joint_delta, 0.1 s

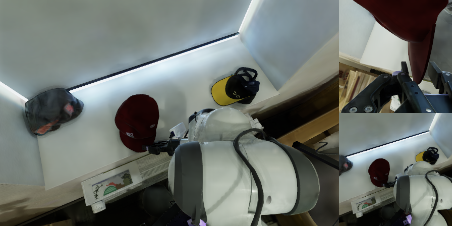R joints -44 33 1 -140 92 110 66, 447 -123 40, 71 62 -33, 13 -58 -80, 36. Camera 224 -66 900, 30 -26 -92, -66 -75 0

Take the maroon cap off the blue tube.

R500497497499498498501501
